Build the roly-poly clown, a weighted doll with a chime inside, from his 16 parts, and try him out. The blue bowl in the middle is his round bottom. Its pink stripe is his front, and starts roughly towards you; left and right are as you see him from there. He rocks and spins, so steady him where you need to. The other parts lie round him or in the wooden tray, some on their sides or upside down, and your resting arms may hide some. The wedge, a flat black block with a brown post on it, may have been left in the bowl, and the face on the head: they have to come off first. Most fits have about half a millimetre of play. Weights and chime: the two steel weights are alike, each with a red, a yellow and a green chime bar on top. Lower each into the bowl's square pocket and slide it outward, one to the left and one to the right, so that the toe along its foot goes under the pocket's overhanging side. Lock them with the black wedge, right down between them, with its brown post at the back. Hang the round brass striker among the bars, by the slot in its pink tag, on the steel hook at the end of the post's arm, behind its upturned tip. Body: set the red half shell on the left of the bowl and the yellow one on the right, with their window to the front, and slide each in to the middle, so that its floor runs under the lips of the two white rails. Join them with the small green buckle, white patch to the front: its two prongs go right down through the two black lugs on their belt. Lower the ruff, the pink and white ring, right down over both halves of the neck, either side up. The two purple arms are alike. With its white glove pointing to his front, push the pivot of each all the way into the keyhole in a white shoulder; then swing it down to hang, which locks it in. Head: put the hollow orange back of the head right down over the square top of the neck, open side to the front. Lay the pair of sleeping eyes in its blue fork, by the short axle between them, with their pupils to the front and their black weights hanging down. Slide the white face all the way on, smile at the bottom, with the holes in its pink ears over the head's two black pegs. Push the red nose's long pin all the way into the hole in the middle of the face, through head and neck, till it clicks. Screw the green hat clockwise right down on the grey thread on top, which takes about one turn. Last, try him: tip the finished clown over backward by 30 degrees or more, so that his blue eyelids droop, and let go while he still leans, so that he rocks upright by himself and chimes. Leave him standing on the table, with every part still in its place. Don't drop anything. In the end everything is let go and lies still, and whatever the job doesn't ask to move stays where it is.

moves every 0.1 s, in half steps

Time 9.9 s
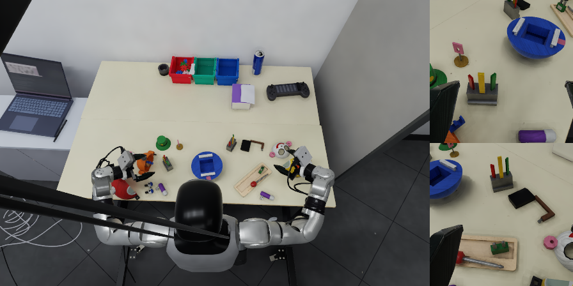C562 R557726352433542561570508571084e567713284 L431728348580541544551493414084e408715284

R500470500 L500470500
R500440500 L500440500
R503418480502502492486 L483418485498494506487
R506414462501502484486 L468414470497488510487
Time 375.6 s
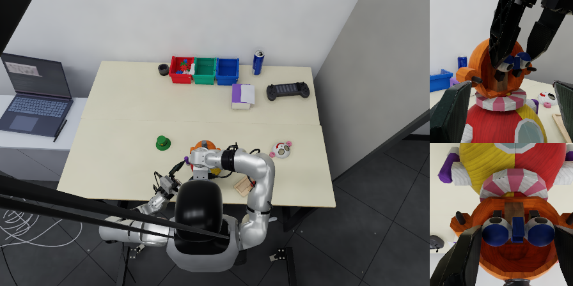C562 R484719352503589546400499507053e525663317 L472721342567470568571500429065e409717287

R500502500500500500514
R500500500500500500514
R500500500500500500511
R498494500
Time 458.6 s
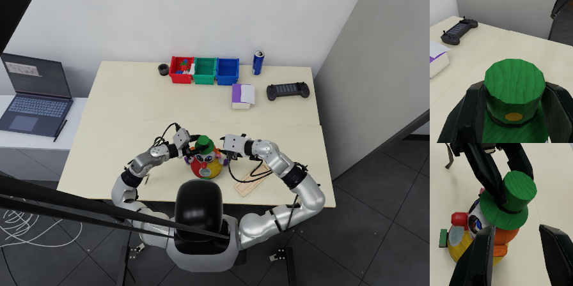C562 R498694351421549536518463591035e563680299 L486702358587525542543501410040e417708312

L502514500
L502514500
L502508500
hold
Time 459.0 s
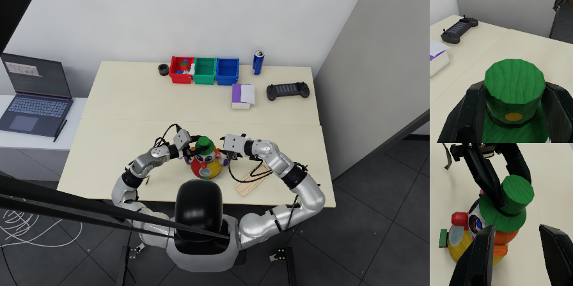C562 R498694351421549536518463591035e563680299 L487704359587525542543501410040e417708312

hold
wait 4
R502508502512496499500
R504516506524492499500
R504524506538488498500
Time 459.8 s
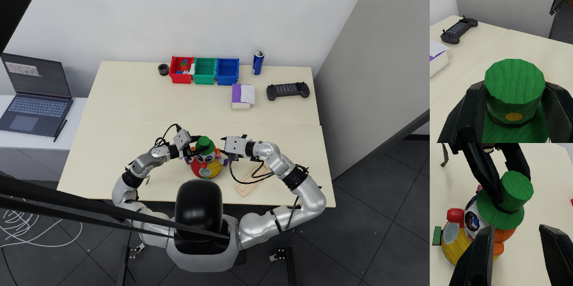C562 R499696351420546538517456588035e564682298 L487703358587525542543501410040e417708312

R502524504544486500500
R504524500548484499500
R502524498548482499500
R504526496548482499500
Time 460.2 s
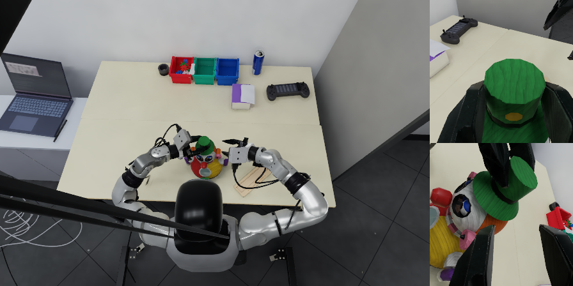C562 R501701352417535543511434575035e566685295 L487703358587525542543501410040e417708312

R504528496548482501500
R508530494548484501500
R506530494548482499500
R506532492548482499500
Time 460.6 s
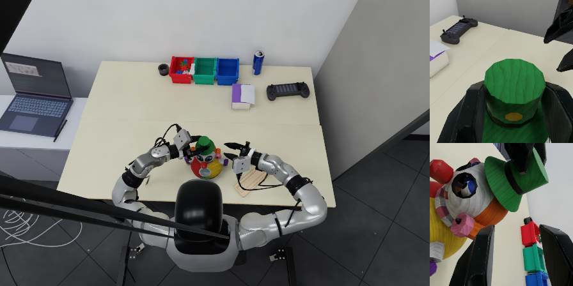C562 R503707353413522544506416553035e567689295 L487703358587525542543501410040e417708312

R508534494546482500500
R510540493546484500500
R510540495544484500500
R508538498542486498500
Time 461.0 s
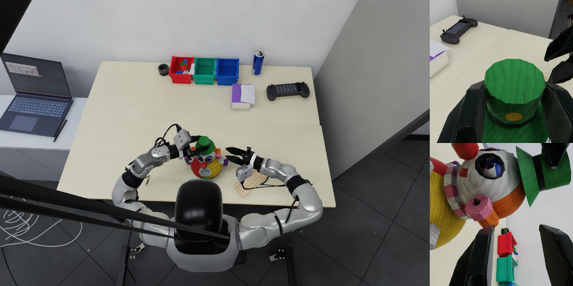C562 R504714353409510541502404529035e566696297 L487703358587525542543501410040e417708312

R506532500536488498500
R506528500530490498500
R504516498520492501500e494530506
R502514500514494501500e494526504
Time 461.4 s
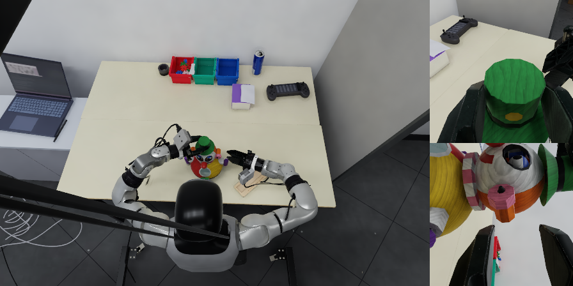C562 R505719353408505538500401513035e565702300 L487703358587525542543501410040e417708312

R500508502512494501500
R500508502514494501500
R502510502512496501500
R502510502512496501500
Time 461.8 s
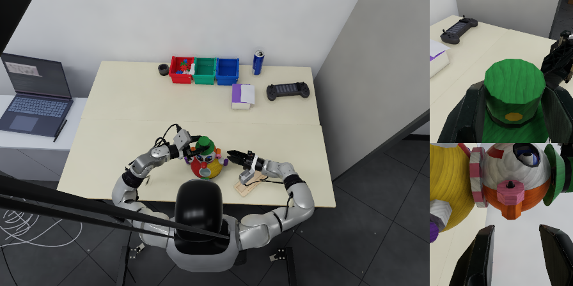C562 R506721354407502536500400505035e564705301 L487703358587525542543501410040e417708312

R500512500510496501500
R500508498506496502500
R500502496
R500498496
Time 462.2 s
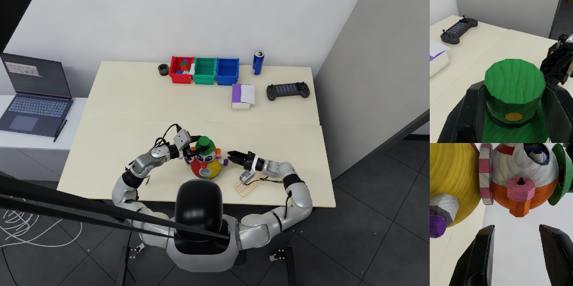C562 R506723355406501535499400501035e563706302 L487703358587525542543501410040e417708312

R496496496
R496496496
R496494494
R496496496
